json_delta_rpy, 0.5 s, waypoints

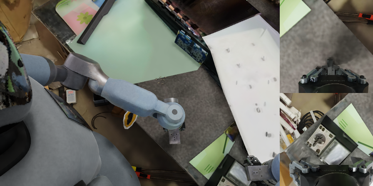R 459 -420 141, 0 0 -100, 62 78 0, 103. L 427 -96 13, 21 -4 -98, -75 63 -18, 15. Camera 105 -222 1100, 27 31 -91, 76 -65 0

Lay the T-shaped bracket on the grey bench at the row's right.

{"right": {"position": {"x": 0.0, "y": 0.2, "z": -0.2}, "rotation": {"roll": 0.0, "pitch": 0.0, "yaw": -0.1}, "grip": 1.00}, "left": {"position": {"x": 2.5, "y": 2.1, "z": -0.5}, "rotation": {"roll": 0.2, "pitch": -0.3, "yaw": 0.0}, "grip": 0.29}}
